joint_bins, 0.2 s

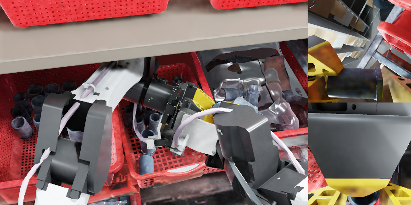R joints 27 68 26 14 29 -59, 336 -148 197, 91 -8 -40, 36 -32 88, 33. L joints -27 155 140 -86 81 -110, 364 -142 179, -47 -87 -16, 79 -34 -51, 71. Camera -76 50 738, 66 -12 -74, -17 -98 0

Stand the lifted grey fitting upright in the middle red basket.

107 98 116 114 111 123 51 127 130 132 125 129 124 195
